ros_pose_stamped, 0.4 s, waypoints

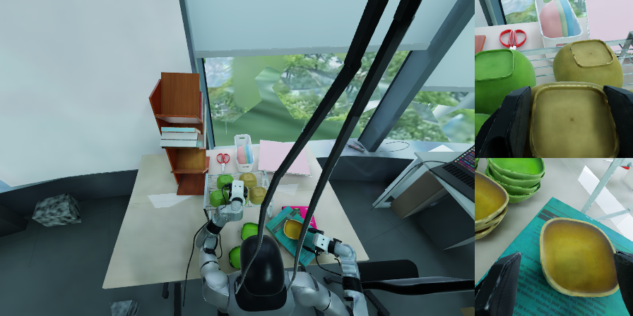R 197 -230 140, 56 73 -39, 83 -44 35, 63. L 413 36 236, 92 -14 -36, -15 -99 0, 48. Camera -115 66 1021, 67 -3 -74, -6 -100 -1
right_pose: {position: {x: 0.1966, y: -0.2298, z: 0.1399}, orientation: {x: -0.664, y: -0.507, z: -0.531, w: 0.145}}
right_gripper: {position: 0.0626}
left_pose: {position: {x: 0.4133, y: 0.0357, z: 0.2361}, orientation: {x: 0.821, y: -0.061, z: 0.566, w: 0.043}}
left_gripper: {position: 0.0482}

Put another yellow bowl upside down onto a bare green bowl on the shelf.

right_pose: {position: {x: 0.2101, y: -0.2095, z: 0.1300}, orientation: {x: -0.638, y: -0.518, z: -0.546, w: 0.158}}
right_gripper: {position: 0.0294}
left_pose: {position: {x: 0.4137, y: 0.0383, z: 0.2242}, orientation: {x: 0.821, y: -0.060, z: 0.565, w: 0.043}}
left_gripper: {position: 0.0047}
